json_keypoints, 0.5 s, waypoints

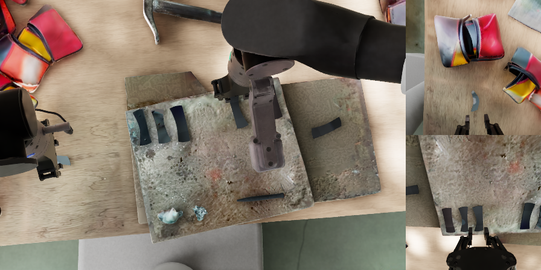R 373 -113 57, 0 0 -100, -17 98 0, 24. L 273 183 61, 1 0 -100, 98 20 1, 31. Camera 151 -7 857, 19 -6 -98, -2 -100 6
{"right": {"points": [372.6, -112.6, 177.5, 376.5, -134.9, 57.6, 368.8, -91.3, 57.4]}, "left": {"points": [271.9, 182.4, 180.8, 297.8, 188.1, 61.0, 247.8, 177.6, 60.6]}}

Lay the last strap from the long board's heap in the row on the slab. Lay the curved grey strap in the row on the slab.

{"right": {"points": [362.5, -153.6, 186.6, 357.2, -179.1, 66.8, 367.1, -130.0, 66.4]}, "left": {"points": [270.7, 182.3, 180.0, 294.6, 187.5, 59.9, 246.0, 177.3, 60.1]}}
